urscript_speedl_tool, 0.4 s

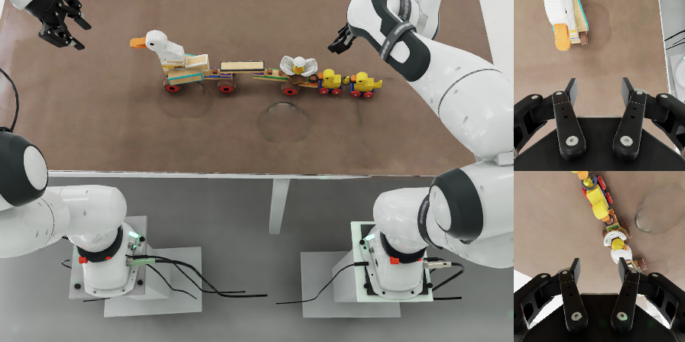R 206 939 729, -37 90 21, -53 -2 -85, 56. L -418 866 685, 41 91 -6, -14 0 -99, 57. Camera 1153, 0 93 36, 100 0 0

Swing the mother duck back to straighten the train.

speedl(in_tool([0.028, -0.017, -0.020, 0.03, 0.00, 0.05]), a=5) # right
rq_move(91) # right
speedl(in_tool([0.000, 0.000, 0.000, 0.00, 0.00, 0.00]), a=5) # left
rq_move(89) # left
